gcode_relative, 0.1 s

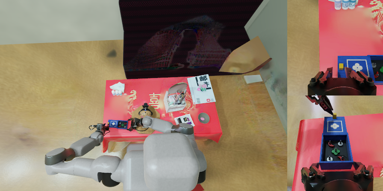R 376 215 24, 7 70 -71, 99 -11 0, 86. L 385 403 69, 57 -5 -82, -10 -100 -1, 31. Camera 37 33 1491, 41 0 -91, -3 -100 -2

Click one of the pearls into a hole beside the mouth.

T1 G91 G1 X0.0 Y0.0 Z0.0 A0.0 B0.0 C0.0 S87.8
T2 G91 G1 X-1.3 Y-13.2 Z5.6 A0.4 B2.9 C0.0 S12.4
